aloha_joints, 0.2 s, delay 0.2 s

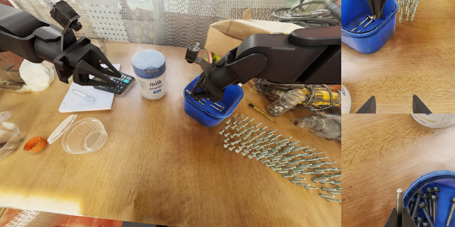R joints -90 40 99 -125 -90 -16 51, 456 -39 146, 15 49 -86, 93 -36 -5, 4. L joints 99 -69 -105 107 82 -56 -22, 431 185 219, -7 -84 -54, -100 7 2, 33. Torso joints 124. Base. Camera 218 26 410, 52 2 -85, 6 -100 1
[1.730, -1.204, -1.830, 1.863, 1.439, -0.982, -0.379, 0.33, -1.566, 0.698, 1.721, -2.184, -1.565, -0.283, 0.891, 0.04, 0.124, 0.000, 0.000, 0.000]

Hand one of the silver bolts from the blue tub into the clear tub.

[1.569, -1.138, -1.734, 1.862, 1.329, -0.942, -0.226, 0.34, -1.492, 0.620, 1.703, -2.198, -1.467, -0.280, 0.748, 0.00, 0.124, 0.000, 0.000, 0.000]
